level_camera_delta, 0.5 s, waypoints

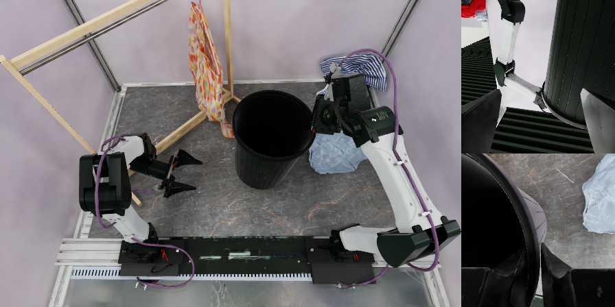R 206 662 475, -22 70 68, 96 28 3, 11. L -143 790 377, 92 36 -18, 18 4 98, 84. Camera 963, -3 87 50, 100 4 0

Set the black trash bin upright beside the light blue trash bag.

R540498621503511505489 L500500500500500500501
